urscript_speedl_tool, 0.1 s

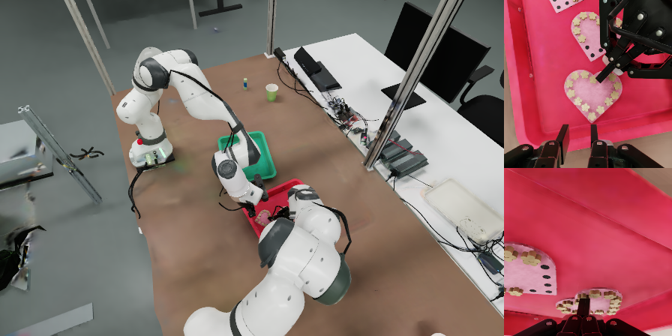R 86 1173 609, -61 70 36, -50 1 -87, 0. L 2 1114 619, 25 96 8, 29 0 -96, 25. Camera 1196, 0 79 61, 100 0 0

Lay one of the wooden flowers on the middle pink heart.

speedl(in_tool([0.000, 0.000, 0.000, 0.00, 0.00, 0.00]), a=5) # right
rq_move(254) # right
speedl(in_tool([-0.004, -0.005, -0.008, 0.00, -0.03, 0.04]), a=5) # left
rq_move(181) # left
